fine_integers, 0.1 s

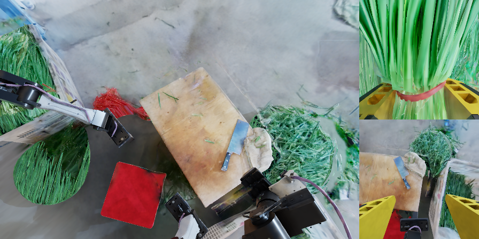R 276 -325 311, 51 -2 -86, 0 -100 3, 94. L -272 744 48, 8 45 -89, 98 -18 -1, 53. Camera 105 -113 898, 19 21 -96, 75 -66 0
27554,-32459,31145,30063,138,8185,9438,-27239,74366,4771,-21438,-17730,-5127,5258

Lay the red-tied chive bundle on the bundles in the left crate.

27556,-32454,31152,30064,140,8190,9440,-26307,74528,2506,-21666,-17628,-5597,1366
